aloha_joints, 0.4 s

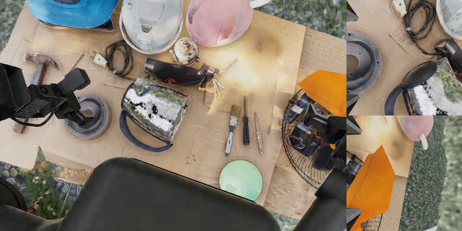R joints 9 -6 -17 -114 13 46 41, 462 -333 188, 78 21 -59, 26 -97 0, 107. L joints 72 100 11 -118 65 12 11, 246 340 101, 30 -26 -92, -64 -76 0, 107. Camera 158 17 942, 17 6 -98, 34 -94 0
[1.258, 1.738, 0.189, -2.067, 1.136, 0.210, 0.187, 1.00, 0.162, -0.107, -0.299, -1.997, 0.231, 0.795, 0.717, 1.00]

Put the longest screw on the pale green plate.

[1.259, 1.739, 0.189, -2.066, 1.136, 0.209, 0.188, 1.00, 0.360, -0.223, -0.227, -2.183, 0.190, 0.823, 0.763, 1.00]
